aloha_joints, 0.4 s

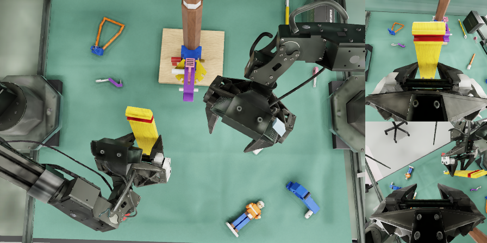R joints -5 -3 12 40 68 -76, -89 -66 241, -56 29 -78, 50 87 -3, 69. L joints -37 17 17 50 85 -138, -77 108 140, 78 -22 -58, -17 -98 14, 52. Camera -154 8 795, 17 3 -98, 1 -100 -3
[-0.650, 0.304, 0.290, 0.865, 1.487, -2.417, 0.71, -0.080, -0.060, 0.212, 0.691, 1.194, -1.319, 0.93]

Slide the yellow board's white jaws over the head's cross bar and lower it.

[-0.669, 0.363, 0.223, 1.027, 1.563, -2.356, 0.54, -0.167, 0.105, -0.049, 0.724, 1.344, -1.370, 0.93]
